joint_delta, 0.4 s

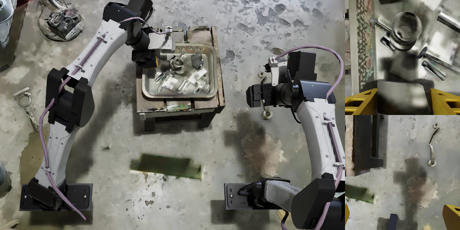R joints -5 78 59 -53 -4 -11, 293 -325 130, 32 4 -95, 12 -99 -1, 92. L joints -27 142 131 -68 24 62, 440 17 76, -1 -44 -90, -100 2 0, 46. Camera 1 5 976, 26 -5 -96, 0 -100 5

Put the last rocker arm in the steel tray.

R500500500500500500501 L500489485503513513454
